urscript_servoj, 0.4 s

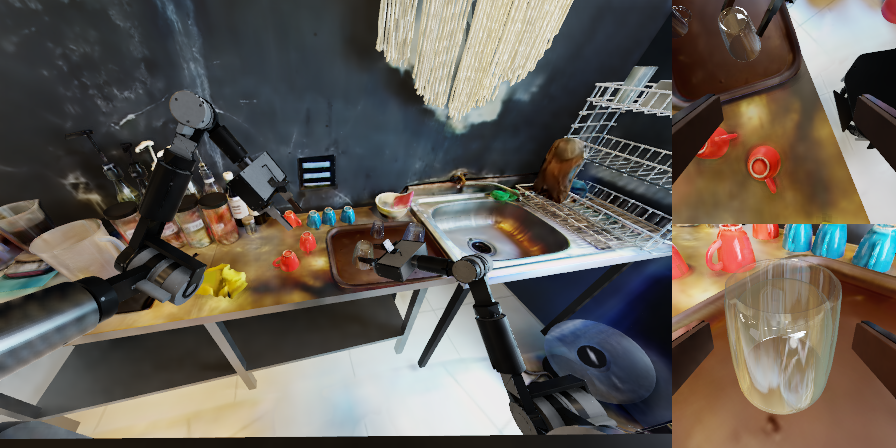R joints 127 -87 -103 -94 41 69 -23, 659 -113 65, 63 64 -43, 71 -70 0, 74. L joints -154 -99 118 -84 -64 114 32, 617 112 245, -10 -56 -82, -99 17 0, 74. Torso joints 489. Base. Head 0 38. Camera 129 0 595, 79 0 -61, -1 -100 0
servoj([2.2080, -1.5127, -1.8004, -1.6423, 0.7092, 1.2098, -0.4049]) # right
rq_move(0) # right
servoj([-2.6835, -1.7252, 2.0659, -1.4678, -1.1203, 1.9861, 0.5604]) # left
rq_move(0) # left
set_torso([0.489])
set_base([0.000, 0.000, 0.0000])
set_head([0.0002, 0.6611])

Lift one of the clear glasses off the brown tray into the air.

servoj([2.2244, -1.5392, -1.8194, -1.5653, 0.6998, 1.1532, -0.4275]) # right
rq_move(135) # right
set_base([0.000, 0.000, 0.0003])
set_head([0.0003, 0.6596])
